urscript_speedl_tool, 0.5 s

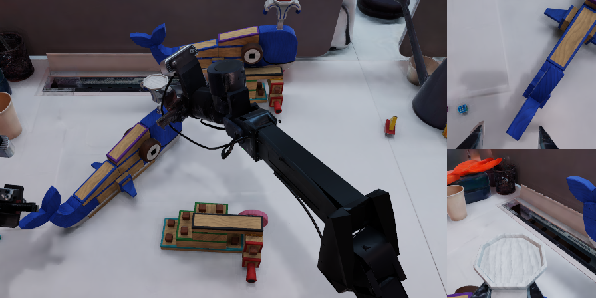R -112 525 589, -76 26 60, 62 1 78, 22. L -341 540 336, 4 82 57, 100 0 -8, 40. Camera 707, 1 77 64, 100 -1 0

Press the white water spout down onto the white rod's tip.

speedl(in_tool([-0.016, -0.002, 0.006, 0.00, 0.00, 0.00]), a=5) # right
rq_move(232) # right
speedl(in_tool([0.000, 0.000, 0.000, 0.00, 0.00, 0.00]), a=5) # left
rq_move(143) # left
